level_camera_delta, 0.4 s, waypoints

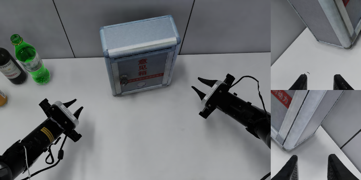R 187 730 357, -58 40 71, 57 -42 71, 24. L -186 723 286, 42 47 78, 64 45 -62, 23. Camera 861, -1 91 42, 100 1 0

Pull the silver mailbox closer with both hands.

R498524564513478502492 L522527561515519500491
